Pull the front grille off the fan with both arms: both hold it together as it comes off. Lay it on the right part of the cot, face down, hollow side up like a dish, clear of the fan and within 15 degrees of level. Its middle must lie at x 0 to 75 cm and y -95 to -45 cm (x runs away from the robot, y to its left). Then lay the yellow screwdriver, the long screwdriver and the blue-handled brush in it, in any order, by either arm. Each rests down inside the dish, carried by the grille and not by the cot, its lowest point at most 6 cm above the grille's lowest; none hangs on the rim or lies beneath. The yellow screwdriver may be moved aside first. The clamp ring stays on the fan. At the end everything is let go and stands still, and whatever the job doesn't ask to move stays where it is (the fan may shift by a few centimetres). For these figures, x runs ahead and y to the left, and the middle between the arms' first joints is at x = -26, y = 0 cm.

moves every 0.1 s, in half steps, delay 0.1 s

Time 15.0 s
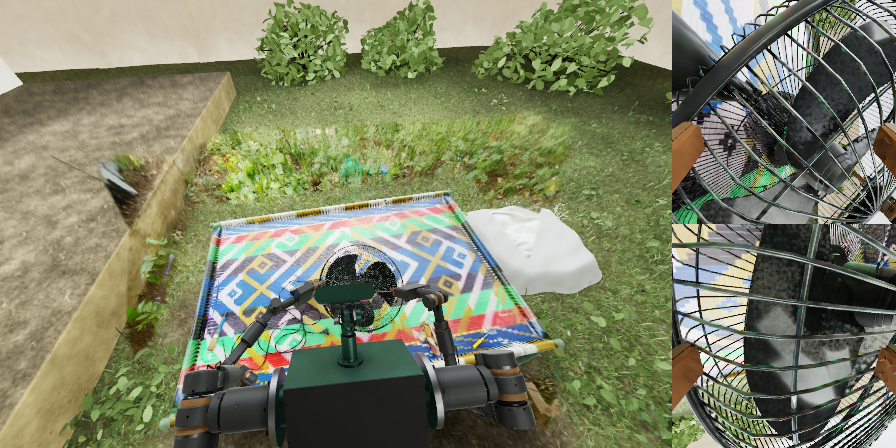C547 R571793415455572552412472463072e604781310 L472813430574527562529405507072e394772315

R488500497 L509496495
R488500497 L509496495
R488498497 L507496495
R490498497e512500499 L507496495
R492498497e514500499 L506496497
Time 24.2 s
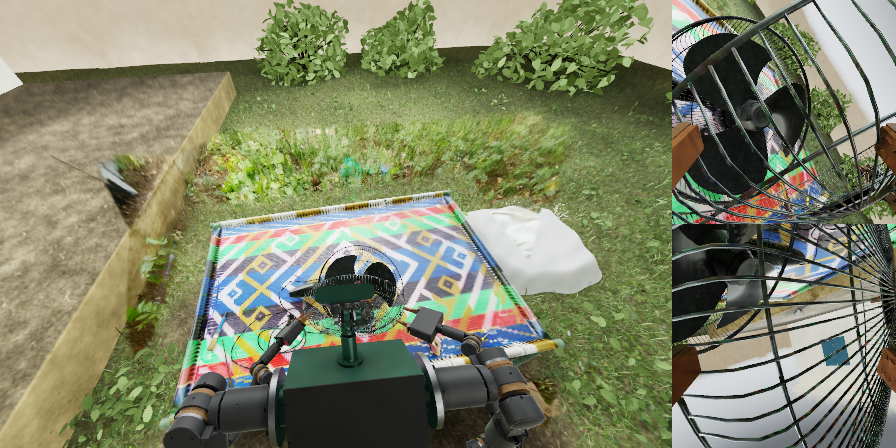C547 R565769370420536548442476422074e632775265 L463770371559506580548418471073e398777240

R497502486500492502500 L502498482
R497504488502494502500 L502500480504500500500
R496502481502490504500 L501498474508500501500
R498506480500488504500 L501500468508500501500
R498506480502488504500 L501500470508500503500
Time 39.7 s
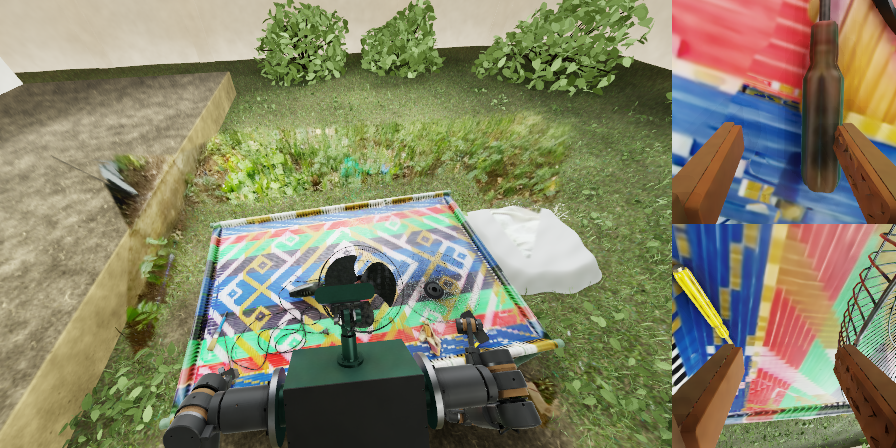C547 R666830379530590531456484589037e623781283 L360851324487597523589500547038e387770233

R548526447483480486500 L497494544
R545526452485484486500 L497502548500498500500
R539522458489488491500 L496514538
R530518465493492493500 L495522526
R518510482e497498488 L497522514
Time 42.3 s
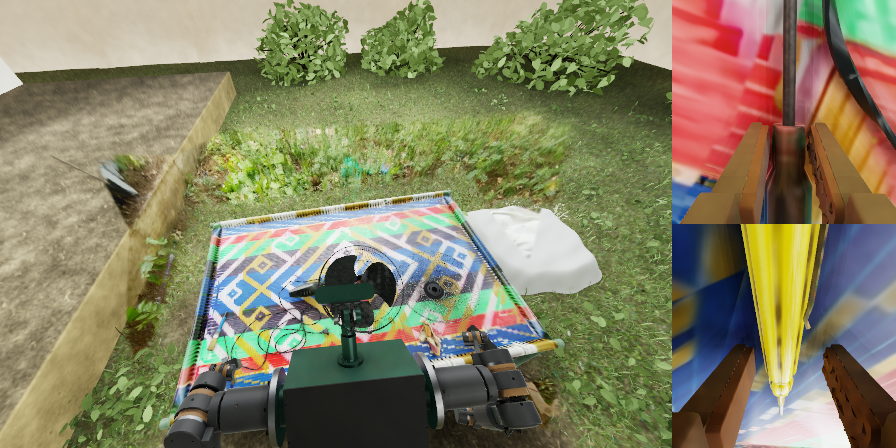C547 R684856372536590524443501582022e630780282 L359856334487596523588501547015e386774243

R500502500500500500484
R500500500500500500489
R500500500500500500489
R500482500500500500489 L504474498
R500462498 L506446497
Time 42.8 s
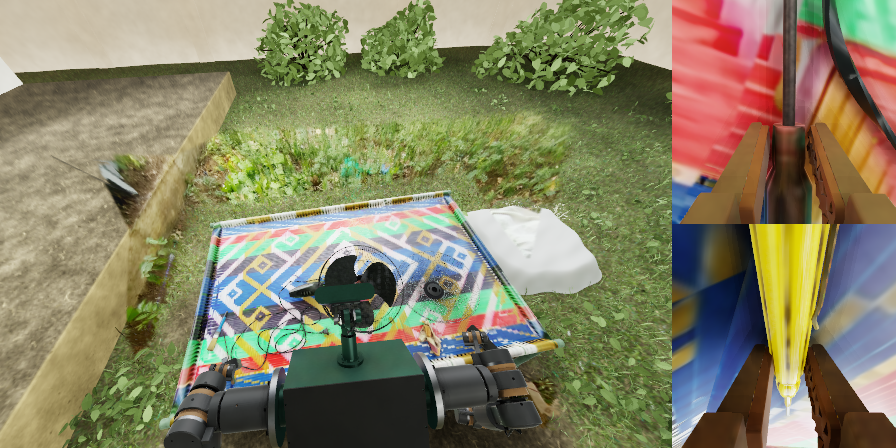C547 R684855371536590524443501582012e630780282 L359854334487597522588501547015e385773242

R500444500500498500490 L514422497503500494490
R500434498500494500490 L522406496503502490490
R502422500498486500490 L540396502508504485490
R502414500496480502490e523492494 L557392510512504477490
R497406512498474502490e527492507 L575400518513504471490
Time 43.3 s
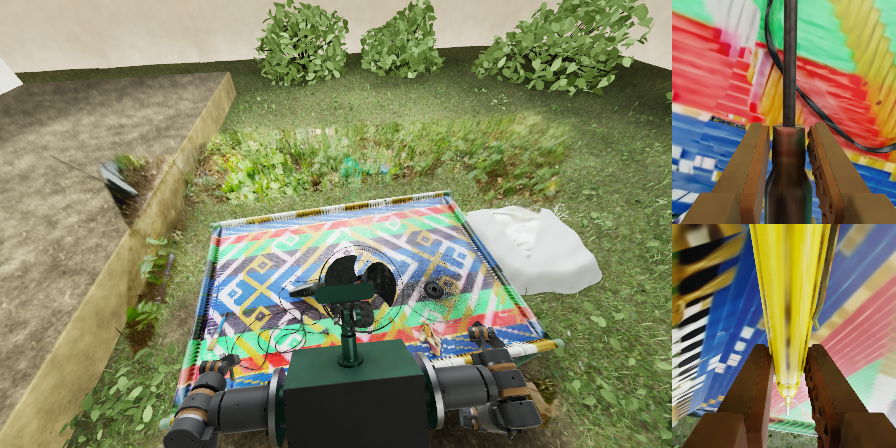C547 R684837371533591525435502576012e635779281 L369830334500596528588487545015e383771239

R492404523498472504490 L588410525515504469490
R481420546496466502490 L597422530516506465490
R471436569498464502490 L603428531516506459490
R464460581498462502490 L605434531516506457490
R463476589500460502490 L607438533518508458490
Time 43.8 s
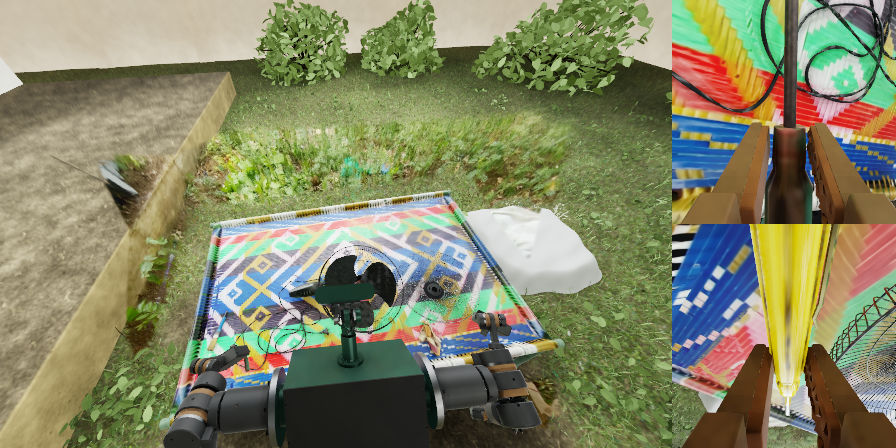C547 R678820381522593530417502555012e643776288 L393811340531587538581455538015e383771240

R459488590500462502490 L611444534519508456490e537516512
R459490590500464500490e511490573 L615450532517508453490e545520513
R459500590500464500490 L619458534517508451490
R461510588502466502490 L619464532517508453490
R466530577502472502490 L621472533515508455490
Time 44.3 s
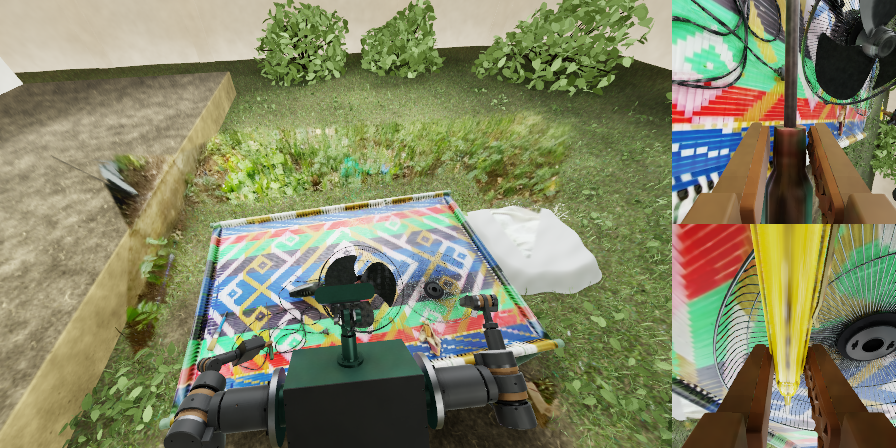C547 R667819405509593535403501522012e647773306 L424798350566559547556420522015e392775243

R471548567502478500490 L623478533515510455490
R481562548500484500490 L625484531512510457490
R487568533500490500490e498494520 L625486533512510459490
R492568517e499496510 L619486532510508465490
R499564508 L614488530509506469490
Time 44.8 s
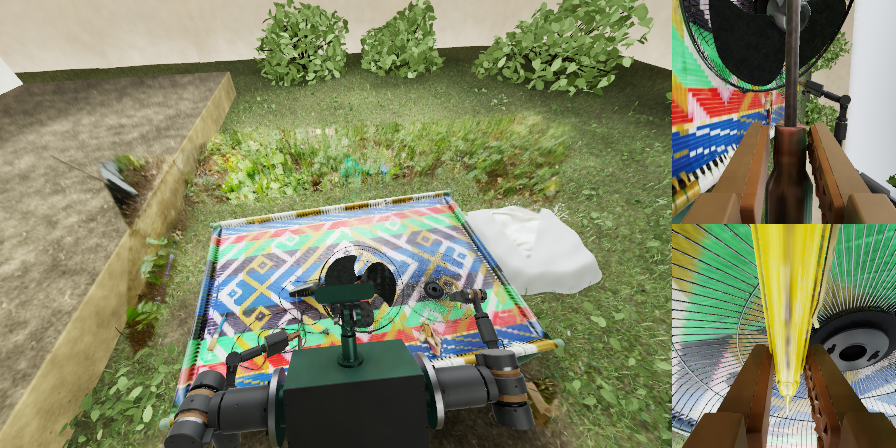C547 R661835419503593537400500506012e645772316 L460793359587520545519402506015e409780250

R499556506 L602488527509506475490
R497548508 L590490523506506481490e541506534
R497540506 L576490522504504484490
R498534504 L567492517503504488490
R500526504 L553494515503502494490
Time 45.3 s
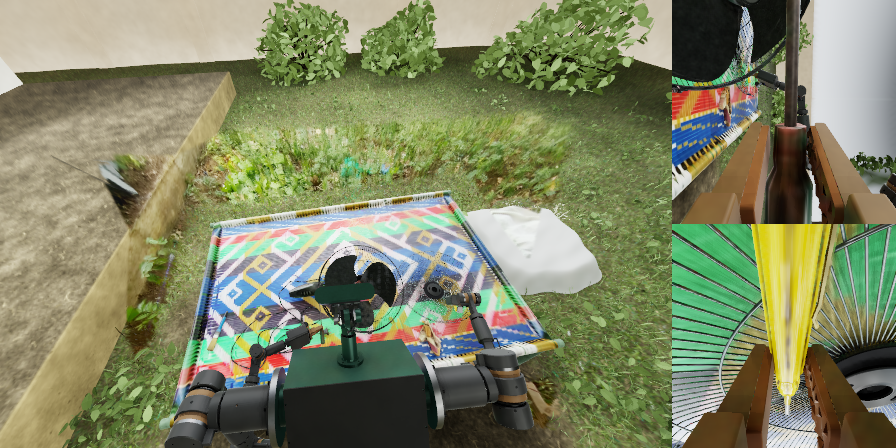C547 R661846421503593537400501507012e643772318 L481791364591503542503400501015e420781257

R500520504e508494505 L543496512
R500510502e510494501 L523496506
L506496501
hold
hold
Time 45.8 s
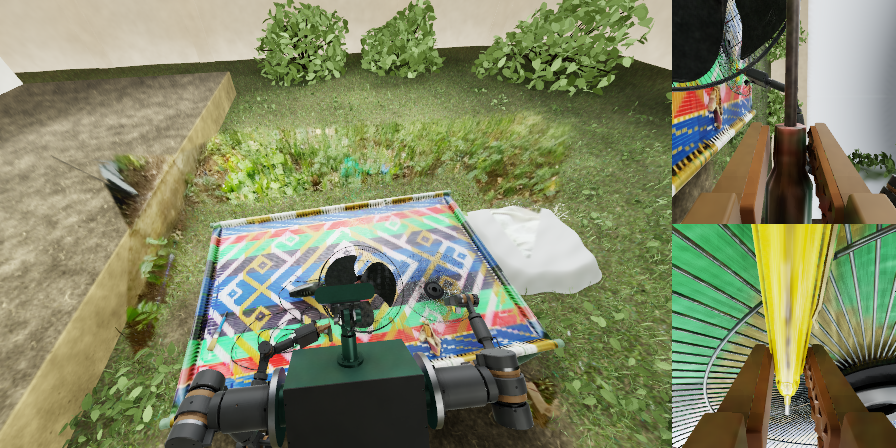C547 R660849421503593537400500506012e644771319 L488790366591501541501400500015e424781260

R498500500500500500535
R500500500500500500535
R500500500500500500528
R500500500500500500516
R500500500500500500505
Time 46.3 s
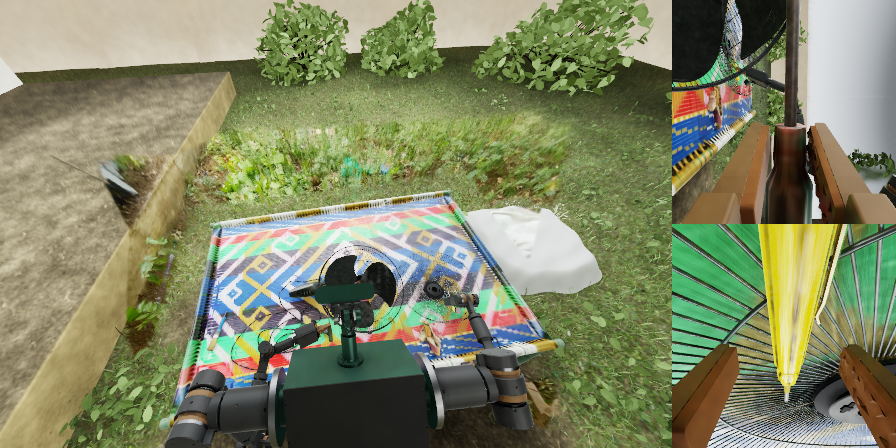C547 R661849421503593537400500506046e644771319 L488790366591501541501400500015e424781260

hold
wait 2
R499476490
R498452480
R499428472
R500412466
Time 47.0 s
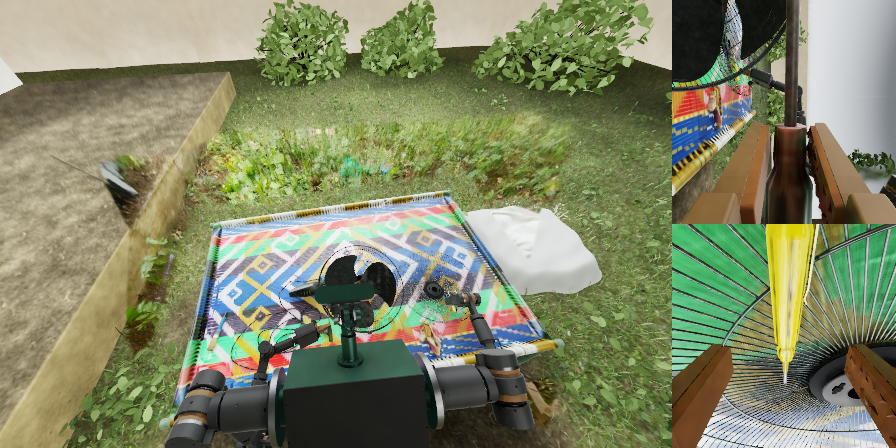C547 R660840418503593537400501506046e646771314 L488790366591501541501400500015e424781260

R490400457501500506500
R481394448503500512500
R462404440504500519500
R442416436506498521500
R423436432505498525500
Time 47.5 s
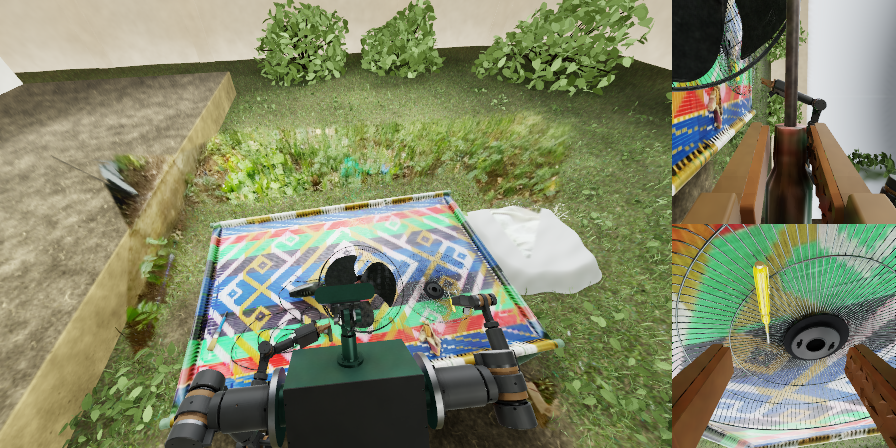C547 R652814404491592539401488506046e651772301 L488790366591501541501400500015e424781260

R409454430505498527500
R401464429503498528500
R397468429503498532500
R397470429502498534500
R399470429502498534500
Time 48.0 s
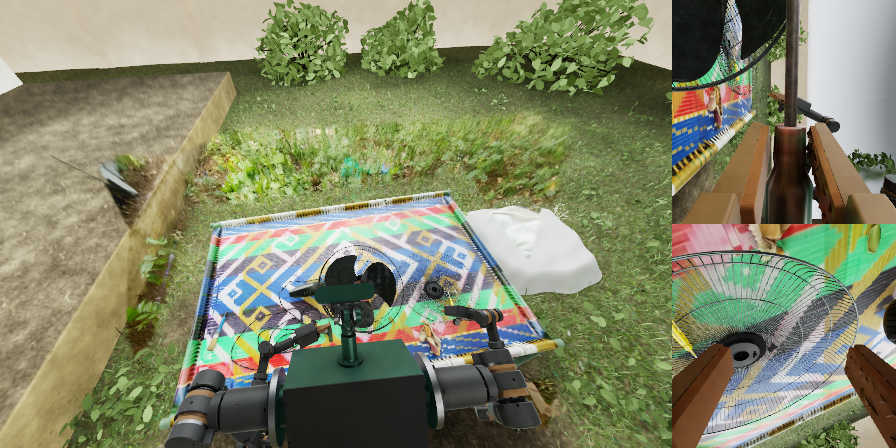C547 R628805387468585542407463503046e645775287 L488790366591501541501400500015e424781260

R397470431502496536500
R397470431502496538500
R394472435500496538500
R390474438498496540500
R387476446498494540500e421504450
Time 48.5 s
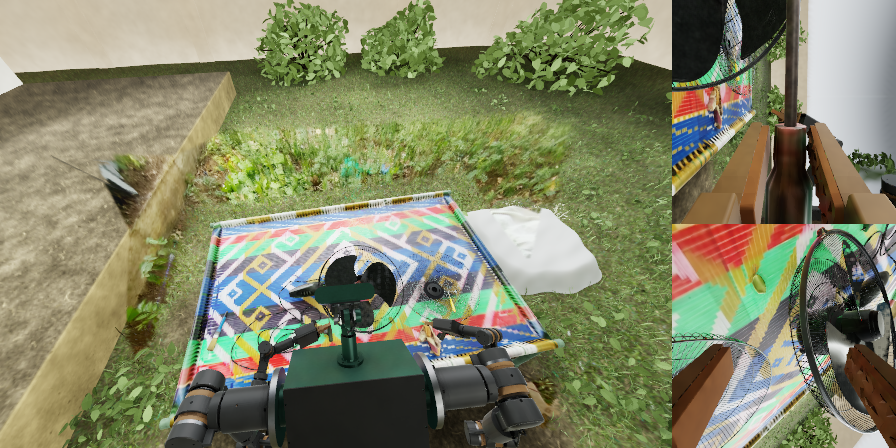C547 R597796368436566540428430499046e630777268 L488790366591501541501400500015e424781260

R385478450498494538500e416500453
R380480457498494538500
R380484459498494538500
R377488467496492538500
R374490471496492538500
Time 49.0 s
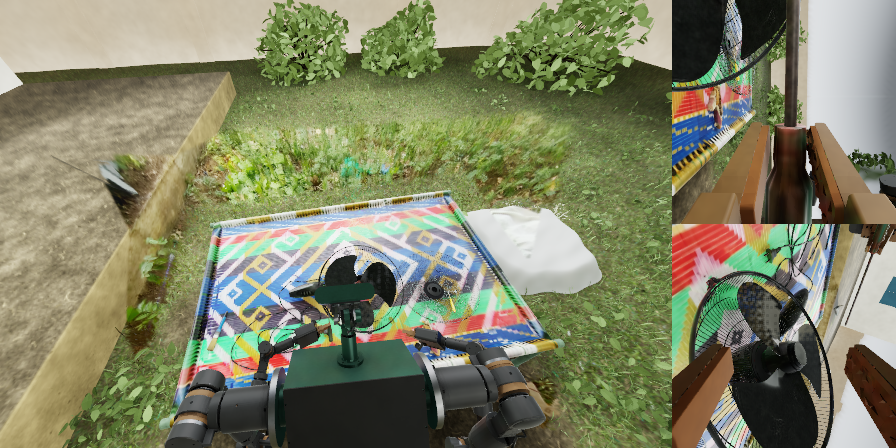C547 R565791357415540534457410497046e610776258 L488790366591501541501400500015e424781260

R373492479497492534500
R373496483495492532500
R373496487495492530500
R373496487497492528500
R372496489497492526500
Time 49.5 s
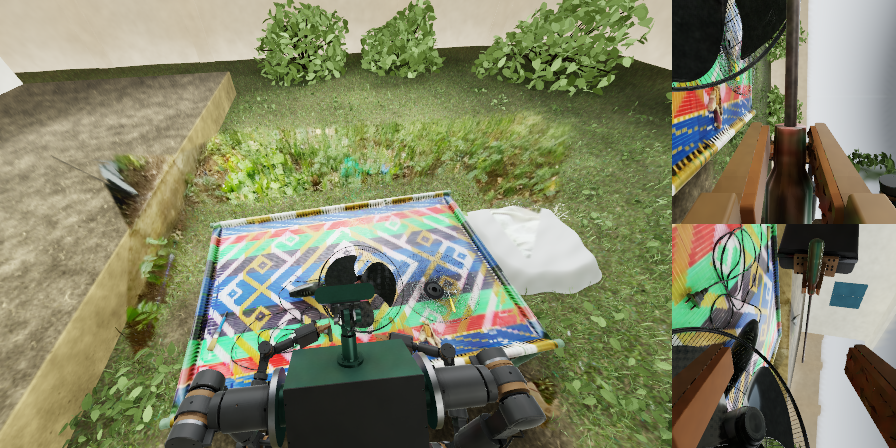C547 R535790352405517527482402498046e593774256 L488790366591501541501400500015e424781260

R374496489496492522500
R382496494496492518500
R390496497498494516500
R403496504499498508500
R413498507
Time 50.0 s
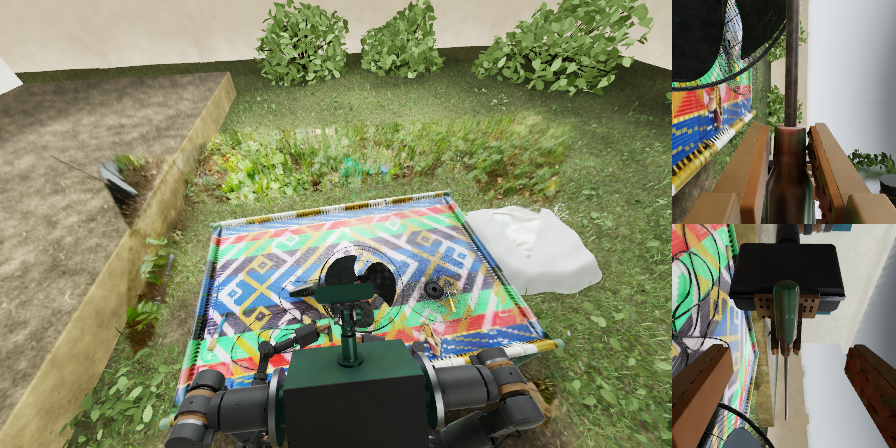C547 R504790351402501522498400500046e578771260 L488790366591501541501400500015e424781260

R427498511
R436498512
R451498509
R461498506
R481498504
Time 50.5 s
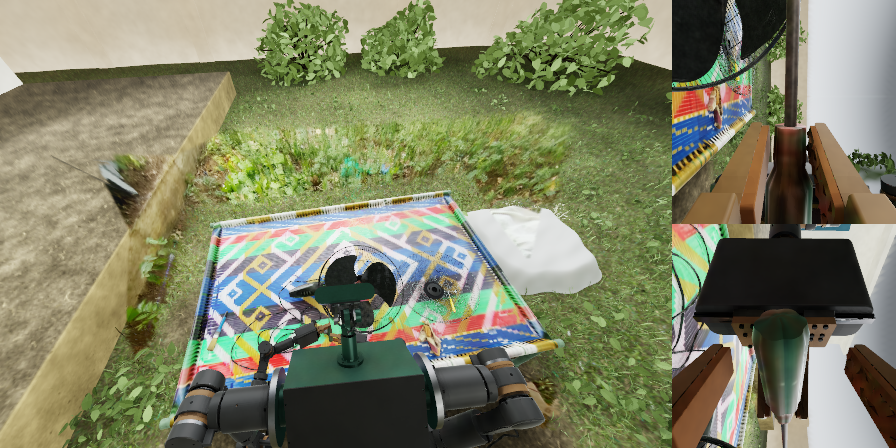C547 R487790354402501522499400500046e570768264 L488790366591501541501400500015e424781260

R494498501
hold
hold
R500500500500500502460
R500500500500500502460
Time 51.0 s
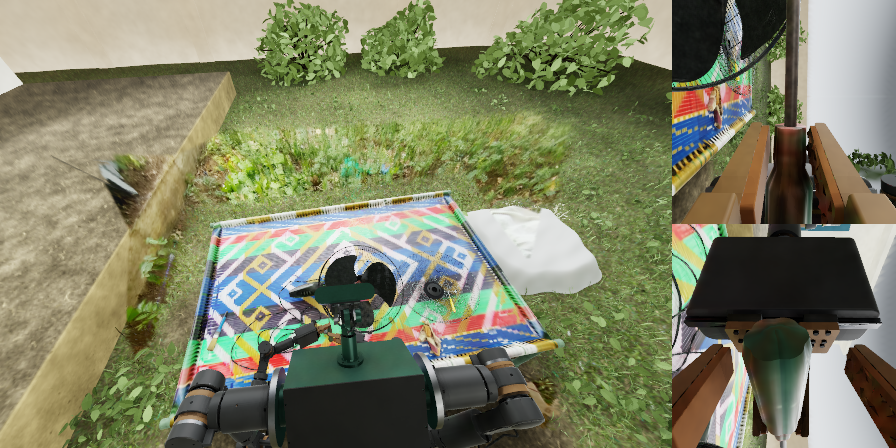C547 R486790354402500521500400500037e569768265 L488790366591501541501400500015e424781260

R502500500500500500463
R500500500500500500475
R500500500500500500481
R500500500500500500481
R500500500500500500481
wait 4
L500502500500500498530
L500500500500500498530
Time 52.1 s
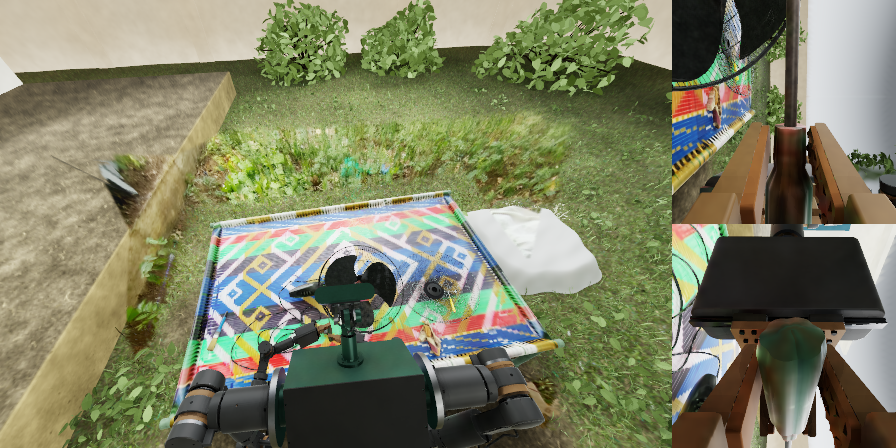C547 R486790354402501522499400500020e569768265 L488790366591500541501400499020e424781260

L500500500498500500524
L500500500500500500513
hold
hold
hold
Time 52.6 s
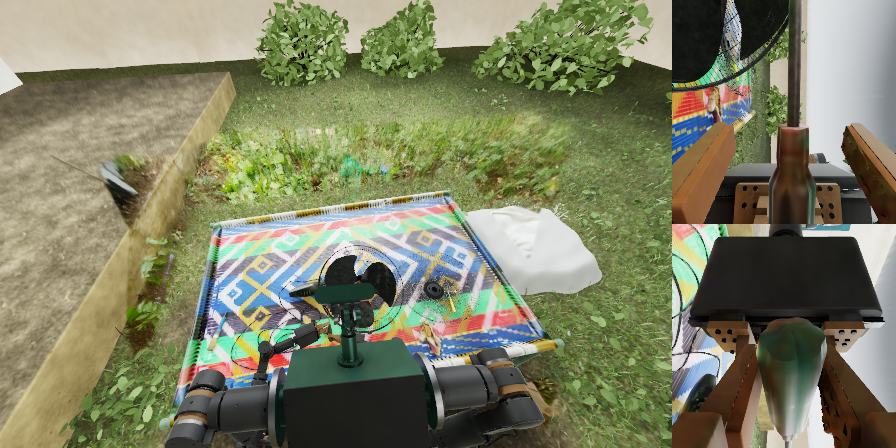C547 R486790354402501522499400500020e569768264 L488790366591500541501400499044e424781259

hold
R526492497 L483500494
R551484493 L463500488
R575480492500500496490 L443504484502498504500
R589476493503502492490 L433504483501496506500
R607474497504506484490 L421506482503496510500
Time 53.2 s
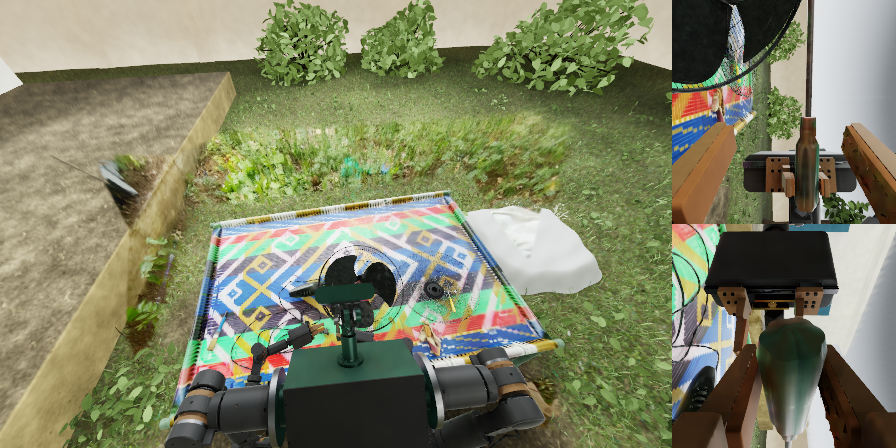C547 R497785353402501521498400499020e574769262 L479790364591501542502400499044e419781257

R619474496504506480490 L411508483507494515500
R623474499506506479490 L403512488506492517500
R624474503506506477490 L398514492506492519500
R624474503507506473490 L398516499508492523500
R624476503507508471490 L399520504509490525500
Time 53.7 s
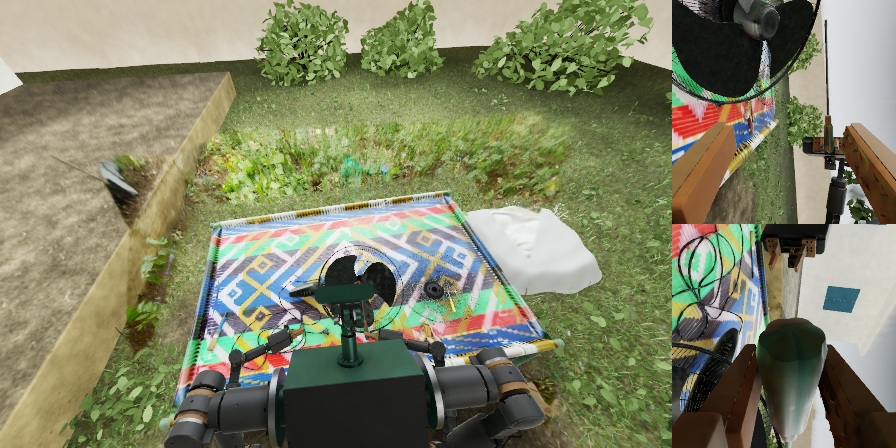C547 R532778352406522527476403495020e589773258 L452793361586513549519402493044e406780250

R626478509507508469490 L401520508509490525500
R627482513507506467490 L400520510507492527500
R627490521508504465490 L398518510509492529500
R626498529506504462490 L398518510509492531500
R625508539506504460490e590518568 L398520510509492533500
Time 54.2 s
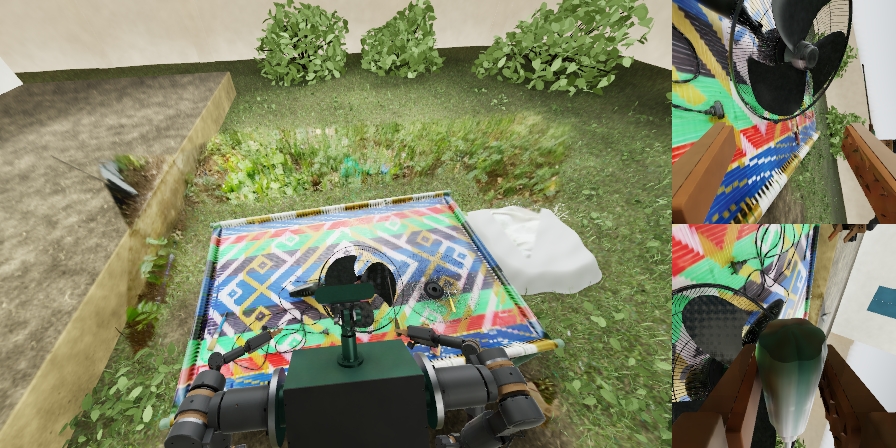C547 R565775356419548533447415493020e611778266 L426798363576530557543411488044e394777248

R622514545508504461490e588510565 L398520510509494533500
R615524552506504462490 L400520510507494533500
R613532558504502460490 L398520510506494535500
R606540563502502460490 L400522510506496535500
R601546569502500462490 L400522512504496535500
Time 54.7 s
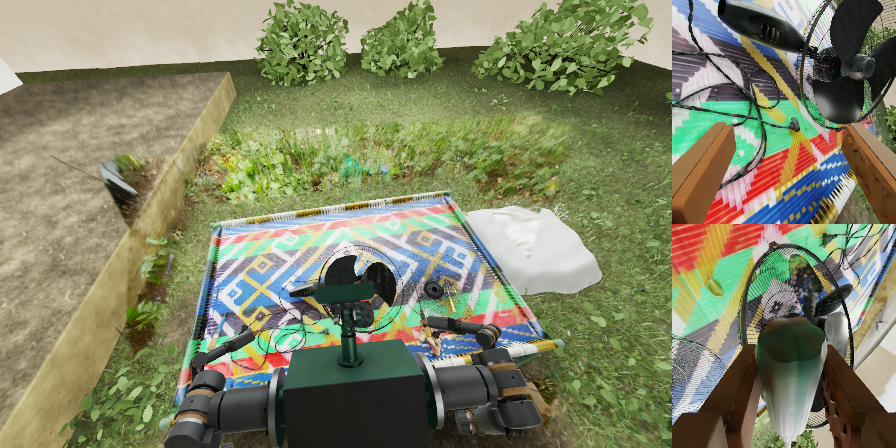C547 R593781368439570538423437492020e630779281 L402803365563546563568428485044e385774248

R595550570502498462490 L400526512504496535500
R593552572502500462490 L402528512504498537500
R591554572500500466490 L404534514502498534500
R591554572497498468490 L404536516501500532500
R587558571497498468490 L406538514501500532500
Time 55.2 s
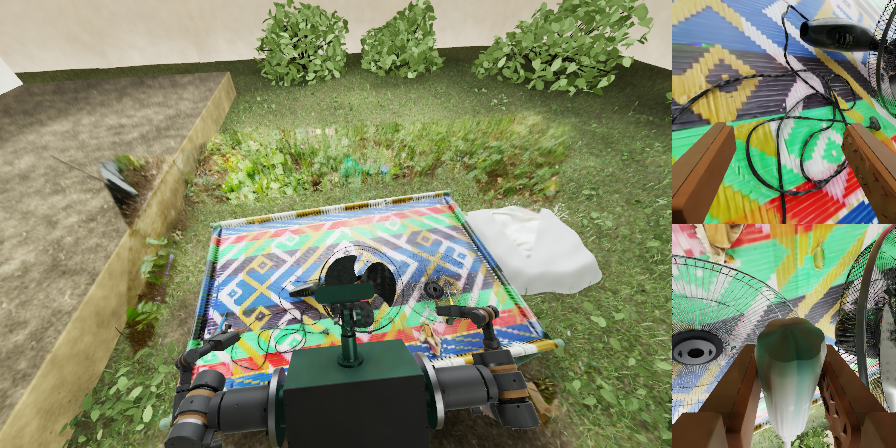C547 R618796387466586537406467491020e643776294 L376811369544561566587454485044e376772250

R585562571497498470490 L408538517501500532500
R576576566497498472490 L410544517499500530500
R568586565497500474490 L412546519497500528500
R551596555496500479490 L418548518498502524500
R539600550496498481490 L422548518498502522500
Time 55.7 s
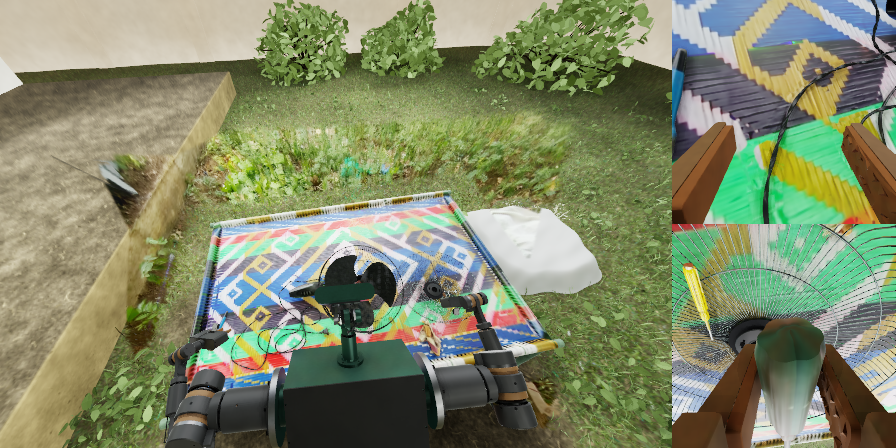C547 R639815405489593535401492490020e648773305 L351823373525571566597480485045e369770257

R526598541497498488490 L430544517498500520500
R515594534499500492490 L438542518498502516500
R506584523 L446540515499502512500
R500574518 L450534515499500512500
R499562514 L459530512497500510500
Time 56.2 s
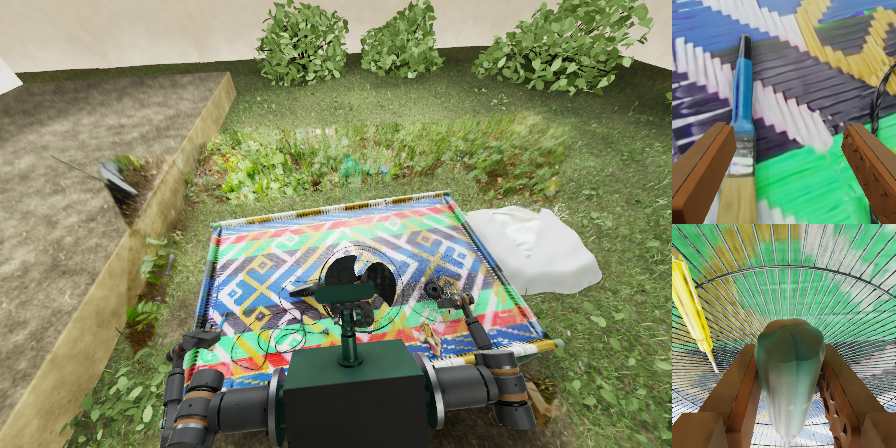C547 R644841415498594534401501490020e643773312 L333836377514576564599496484045e363768266

R499552512 L463526510499500506500
R499538510 L469520509500500504500
R499528506 L475518507
R500514504 L487508507
R500504500 L496500502
